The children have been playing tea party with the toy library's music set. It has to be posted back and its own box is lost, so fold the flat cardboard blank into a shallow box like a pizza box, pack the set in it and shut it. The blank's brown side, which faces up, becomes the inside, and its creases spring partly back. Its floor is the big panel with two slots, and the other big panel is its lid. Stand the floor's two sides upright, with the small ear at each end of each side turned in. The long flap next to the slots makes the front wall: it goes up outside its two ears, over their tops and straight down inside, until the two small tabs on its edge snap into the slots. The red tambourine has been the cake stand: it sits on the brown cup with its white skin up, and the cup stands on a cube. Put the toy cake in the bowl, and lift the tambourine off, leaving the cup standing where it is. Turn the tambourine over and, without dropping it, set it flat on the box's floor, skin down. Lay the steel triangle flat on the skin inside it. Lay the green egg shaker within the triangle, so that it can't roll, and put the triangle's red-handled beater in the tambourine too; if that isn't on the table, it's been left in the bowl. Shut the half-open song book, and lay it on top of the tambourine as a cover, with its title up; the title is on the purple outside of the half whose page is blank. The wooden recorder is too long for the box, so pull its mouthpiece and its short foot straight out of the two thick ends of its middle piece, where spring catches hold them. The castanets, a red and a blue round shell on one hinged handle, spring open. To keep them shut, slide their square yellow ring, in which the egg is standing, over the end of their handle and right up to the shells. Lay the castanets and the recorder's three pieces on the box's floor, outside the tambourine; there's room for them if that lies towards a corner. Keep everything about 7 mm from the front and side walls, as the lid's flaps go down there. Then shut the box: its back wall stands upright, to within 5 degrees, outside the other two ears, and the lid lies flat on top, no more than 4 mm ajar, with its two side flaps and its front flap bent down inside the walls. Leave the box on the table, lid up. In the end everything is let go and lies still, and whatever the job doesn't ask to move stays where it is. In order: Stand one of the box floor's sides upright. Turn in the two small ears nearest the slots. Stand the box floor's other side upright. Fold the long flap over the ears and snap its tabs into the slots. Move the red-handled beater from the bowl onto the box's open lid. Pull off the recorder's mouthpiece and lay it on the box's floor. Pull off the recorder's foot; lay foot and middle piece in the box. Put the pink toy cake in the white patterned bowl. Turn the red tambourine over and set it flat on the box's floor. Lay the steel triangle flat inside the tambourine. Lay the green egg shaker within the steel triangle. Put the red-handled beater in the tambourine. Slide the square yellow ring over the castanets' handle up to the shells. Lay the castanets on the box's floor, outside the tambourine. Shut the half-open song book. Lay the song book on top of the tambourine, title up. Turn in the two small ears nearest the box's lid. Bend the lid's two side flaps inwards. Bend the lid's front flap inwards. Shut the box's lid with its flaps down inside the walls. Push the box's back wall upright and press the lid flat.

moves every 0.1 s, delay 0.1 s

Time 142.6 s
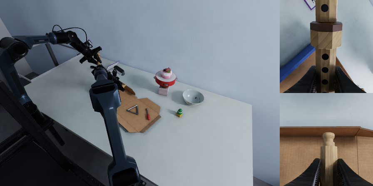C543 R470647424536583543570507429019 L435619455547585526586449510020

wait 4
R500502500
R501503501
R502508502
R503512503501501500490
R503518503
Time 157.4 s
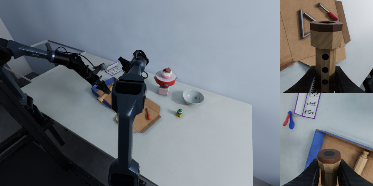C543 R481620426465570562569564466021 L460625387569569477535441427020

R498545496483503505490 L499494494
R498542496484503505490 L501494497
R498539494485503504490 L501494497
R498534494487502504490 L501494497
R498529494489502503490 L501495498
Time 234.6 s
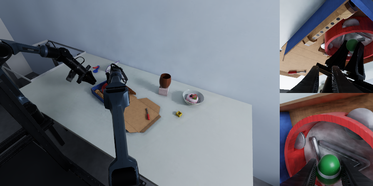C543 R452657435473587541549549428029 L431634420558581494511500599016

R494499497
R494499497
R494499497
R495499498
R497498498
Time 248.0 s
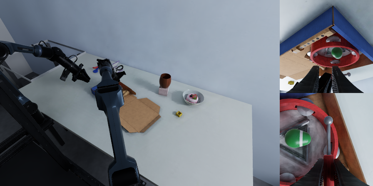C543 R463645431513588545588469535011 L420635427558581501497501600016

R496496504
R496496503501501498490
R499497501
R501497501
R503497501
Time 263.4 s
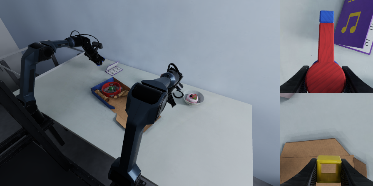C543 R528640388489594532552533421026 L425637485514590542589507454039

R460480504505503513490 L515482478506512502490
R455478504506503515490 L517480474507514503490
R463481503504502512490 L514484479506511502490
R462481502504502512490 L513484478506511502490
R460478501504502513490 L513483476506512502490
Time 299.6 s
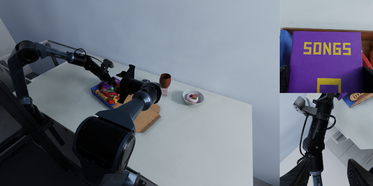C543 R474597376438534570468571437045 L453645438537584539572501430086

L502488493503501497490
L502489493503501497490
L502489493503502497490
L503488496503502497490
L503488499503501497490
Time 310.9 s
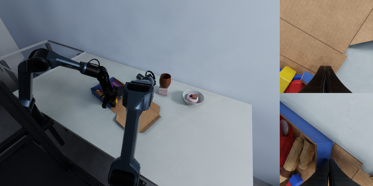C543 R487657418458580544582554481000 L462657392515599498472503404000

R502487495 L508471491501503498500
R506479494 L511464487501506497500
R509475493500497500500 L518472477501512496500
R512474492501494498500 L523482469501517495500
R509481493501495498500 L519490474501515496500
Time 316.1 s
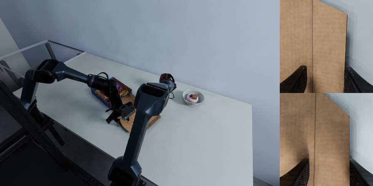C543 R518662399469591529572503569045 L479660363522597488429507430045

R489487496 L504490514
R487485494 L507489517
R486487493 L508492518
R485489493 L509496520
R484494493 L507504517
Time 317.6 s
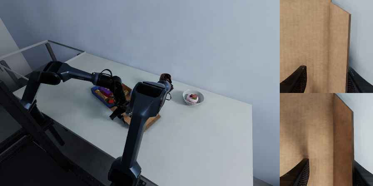C543 R514660394469590530572501569046 L483658367521597487429506430045

R496502502 L498505507
R496502502 L498504505
R495502502 L498503503
R496501502 L498502501
R497500501
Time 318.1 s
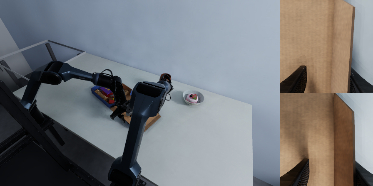C543 R513660395469590530572501569046 L483659369520597488430506429045

hold
hold
hold
R500499501501500500460 L499499499500500501460
R501498502501500499460 L499498499499500502460
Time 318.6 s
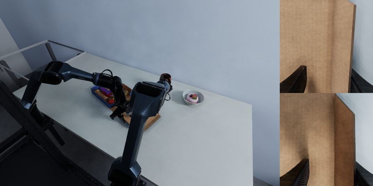C543 R513660395469590531572501569032 L483659369520597488429506429031

R502498502502500498468 L498498497497500504469
R502497502503500497487 L498497496496501505488
R500497499503500498500 L501496499495500503500
R501497500503501497500 L500496498495500503500
R501497501502501498500 L500496498496500502500
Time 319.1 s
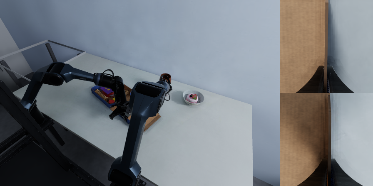C543 R514660396473590535572495569002 L481660368514598484428499430002

R501497501 L501496498497500502498
R501497501 L501496498
R501496501 L502496498
R501496501 L502496498
R501497501 L502496498
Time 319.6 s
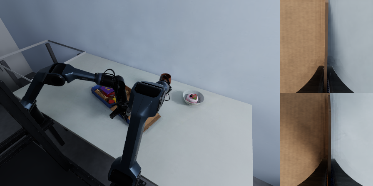C543 R514660396474590535572494569002 L481660368512598483428497430002

R501497501 L501496499
R501497501 L501497499
R501498500 L501497499
R501498500 L501498499
L501498499
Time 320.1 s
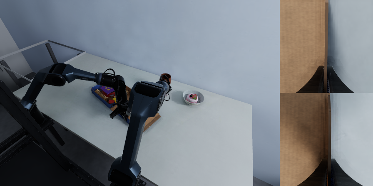C543 R514660396474590535572494569002 L481659368512598482428496430002

L501498499
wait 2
R501499501500500500522
R501500501500500500522
R501496500500500500515
R500493500
R503481498
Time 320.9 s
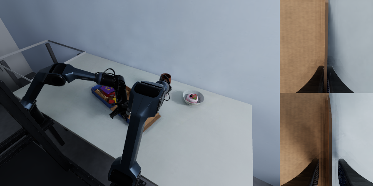C543 R514659397474590536573494568023 L481659368512598482428496430002

R504471495
R511473482498499500500 L501499500499500499498
R518480470497499500500 L501497500499500498498
R519490471496500500500 L501497500
R518500465496499501500 L500497500498500498498
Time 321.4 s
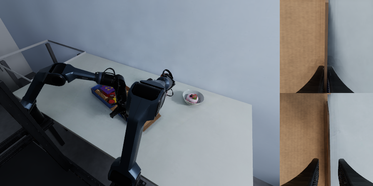C543 R518648391474589537574494567023 L482658368513597481429496430002

R517505461495498501500
R518507456495498501500 L499499500498500497498
R514506466496498501500 L499499500
R512506465497498501500 L499500500
R510506461497498502500 L499500499498500498498
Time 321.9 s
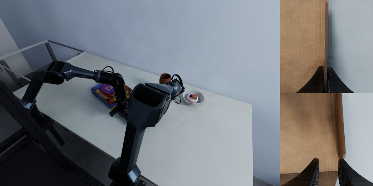C543 R524649378473590533575498566023 L482657368515596479429496430002

R511506454497498502500 L498500499
R507505466497498502500 L499500499
R505511470498498502500 L499501499499500499498
R503517471498498502500 L499501499
R501526478498498502500 L499501499
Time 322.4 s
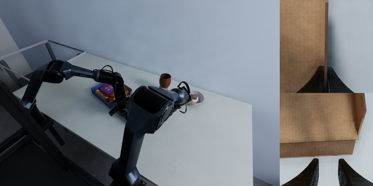C543 R527651365471591531575502566023 L482656368517596477429496430002

R500531489 L499502499
R498526499 L499502499
R496521502 L498502499
R492511506 L499502499
R489506509 L499502499
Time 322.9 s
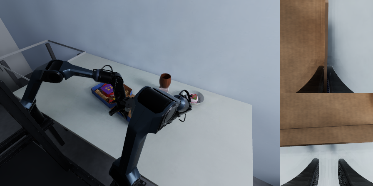C543 R527658363471591531576501566023 L482656368518596477429496430002

R487501510 L499502499
R487499509 L499502499
R491498507 L499502499
R493497507 L499502499
R493496508
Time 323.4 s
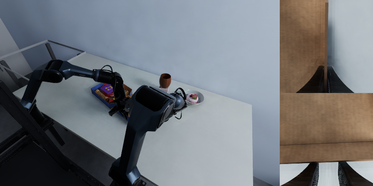C543 R523658366471591530575503566023 L481656368518596477429496430002

R492495508501498500500
R492496508
R493496507
R493497507
R494498505
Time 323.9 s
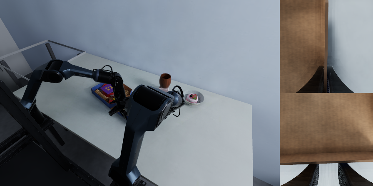C543 R521657368471591530575502566023 L481656368518596477429496430002

R495498504
R496498504
R496498504
R496498504
R496498504
R496498504
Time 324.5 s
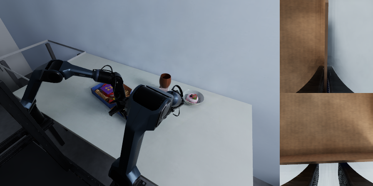C543 R521656368471591530575502567023 L481656368518596477429496430002

R496499503
R496499502
R497500502
R497500501
R497500501
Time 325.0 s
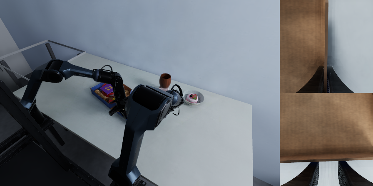C543 R521656369471591530574501567023 L481656368518596477429496429002

R498500500
R498500500
R498500500
R498500500
R501499497
R505498493
R511496486500502501500 L500498499498501498498
R516494478500503499500 L499495500496501497498
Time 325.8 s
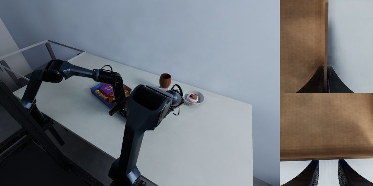C543 R520655368469590530574503567023 L481656368518596477429496430002

R516491473502507495500 L498488503493501492498
R514492469503511491500 L498479507490499488498
R510496471503512489500 L498471513487498484498
R509498476503512488500 L499467517485497482498
R507497487502509491500 L497466519484496481498
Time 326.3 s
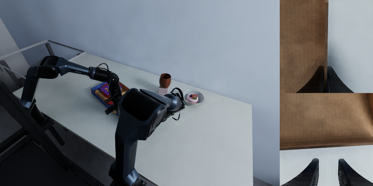C543 R520650361476590536579497561023 L478652366526589463426494433002

R505494496502507494500 L495467520484496481498
R497488507502504496500 L494470520485496483498
R489484512503503498500 L494472520486497485498
R489484513503503498500 L495476519489497487498
R489484516502503497500 L493477519489497488498
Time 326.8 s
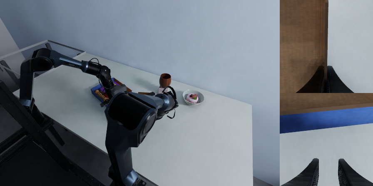C543 R514644364481588543582491556023 L476643370545570445425496434002

R490486516501502497500 L492478519490498488498
R493488515501502497500 L492480518491498490498
R497493511500502496500 L493483516493498492498
R500496508499502495500 L495486515495498494498
R503498506499502495500 L496488513497498496498
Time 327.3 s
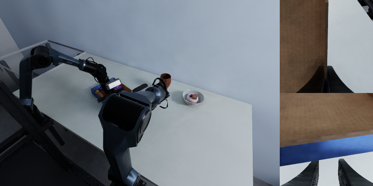C543 R506639372480587545583491555023 L474638373553558438425497434002

R506499505499502495500 L496489513497498497498
R508500504499502495500 L497490512498498497498
R510501503499502495500 L497490512498498497498
R510502502499502495500 L497491511499498498498
R508502503499501495500 L498491510
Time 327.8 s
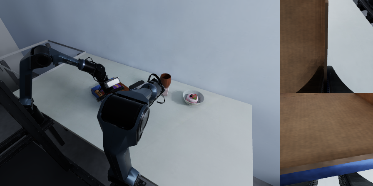C543 R503636375481587545583490555023 L473637374554555436425497434002

R507502504499501496500 L498492510
R507503503499501496500 L498492510
R508504501499501497500 L499493507
R509505499499501497500 L500495504
R511506498499502496500 L500497503
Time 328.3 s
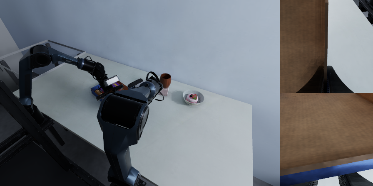C543 R502636376481587545583490555023 L473636376556554437426497433002

R512506498499502496500 L500498501
R512506498499502496500 L500498501
R510505498499501497500
R508504498
R507503499
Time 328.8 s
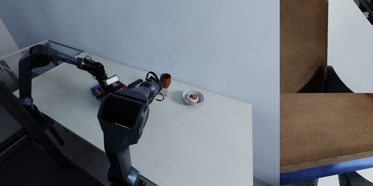C543 R503637376482588543583490555023 L472636376556554437426497432002

R506502499
R504501499
hold
hold
hold
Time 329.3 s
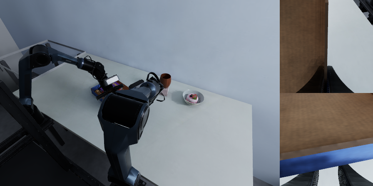C543 R504637376484588544583489554023 L473635376556554437426497432002

hold
L500500500500500500540
R500500501 L500500500500500500540
L499500501501500501540
L498502502501500502523
L491497509504499504510
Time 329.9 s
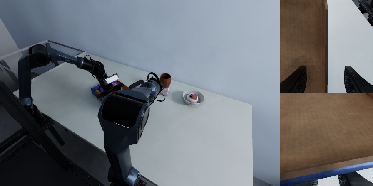C543 R504637376484589544583489554023 L473634376556554437426499433053

L485492516508499506500
L480490525509497509500
L478491531509494511500
L480500537504488513500
L483507540499484514500
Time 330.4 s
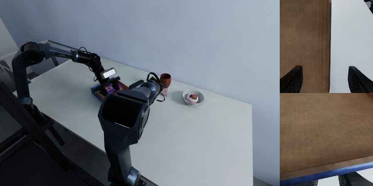C543 R504637375483589543583489554023 L467629385554564445429500430055

R496496504 L486513542495480514500
R492492507 L487515543494478514500
R493493506 L492514529495485510500
R485487513501500501500 L491515529495484510500
R478481519501500502500 L490517532495482510500
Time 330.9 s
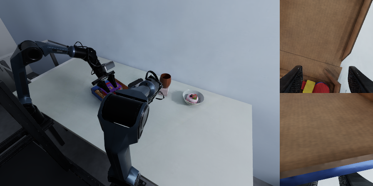C543 R503635378484588544583488554023 L462630401556571456450487414055

R481484516 L492516525495486509500
R479483516500500503500 L490517529495484509500
R476481518500499503500 L488517532495483510500
R479483515 L490516527496485508500
R476483517500500503500 L488516531496483509500
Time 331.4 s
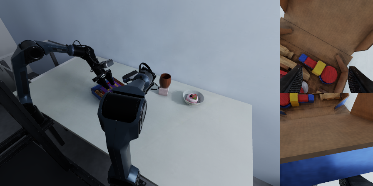C543 R495629386482587547583488554023 L458633411556574462469477408055

R474484520500500503500 L486517533495481509500
R479487517 L489516527496484508500
R476491519501500504500 L486517530495483508500
R472494522501499505500 L484517532495482508500
R476496519501500504500 L487516527496485507500
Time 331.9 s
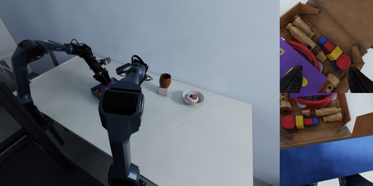C543 R486624395479585548583489555023 L452636422556577470493468405055

R472497523501500506500 L484517530495483507500
R470498526502500507500 L481517532495481508500
R475498522502500506500 L485515526496484507500
R474501523503500506500 L482516529495482507500
R472505525503500507500 L479517532495480508500
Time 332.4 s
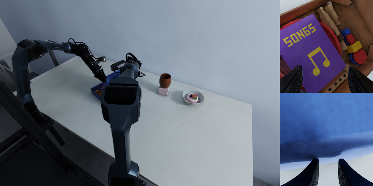C543 R477625404474584548582493556023 L445638433555580476517462409055

R469508529504500509500 L474519535494477509500
R467510530504499509500 L470519538493475509500
R469512529504499509500 L469519536493475509500
R471513527504498508500 L470518535493476508500
R474514523503498508500 L476516527495481507500
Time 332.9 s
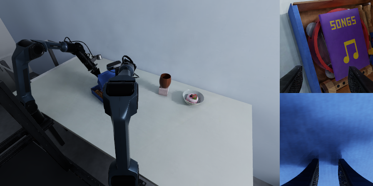C543 R466632415465579550582500557023 L433642445552584484548457423055

R477515520503499508500 L482515521496485505500
R479515518503499508500 L490513513498491503500
R480515517504499507500 L496511508500495502500
R484515513503498505500 L498510506
R488515509502499504500 L499510505
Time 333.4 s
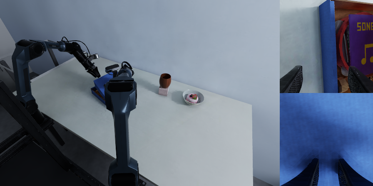C543 R459641422458574552581506558023 L429643450551585488558456431055

R492514505502499502500 L499509504
R494512503 L500510503
R496509501 L500508503
R496509499 L499507501
R496509498 L499504499
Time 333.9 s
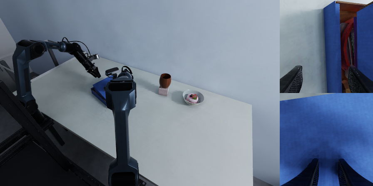C543 R458646423457573553581505558023 L429645451550586489559457431055

R496509498 L499502499
R496508498 L499501498
R496508498
R496507498
R496505498
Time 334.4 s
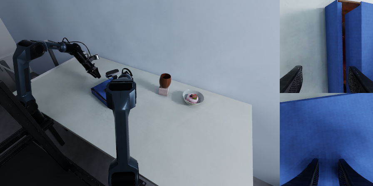C543 R458649423457573554581505558023 L429645451550586489559457432055

R496503498
R496501498
R496501498
R496501498
R497501498
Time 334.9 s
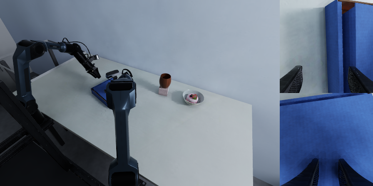C543 R458650423457572553581506558023 L429645451550586489559457432055

R498500498
hold
hold
hold
hold
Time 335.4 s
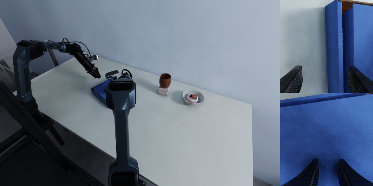C543 R457650423456572553581506558023 L429645451550586489559457432055

R501494498500500500521 L501500499
R503490497500500500521 L502501499
R507484494498502502511 L504501497
R509480492496504503500 L506501496
R511483491492509506500 L508500495
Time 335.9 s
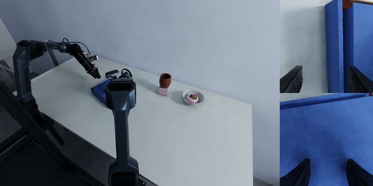C543 R458647422456573553582508557043 L429646450549586489560457432055

R513488490489513508500 L509499495
R513493490486516510500 L509499495
R512496490485517510500 L508499495
R513496490485518510500 L508499495
R513496490485518509500 L509499495
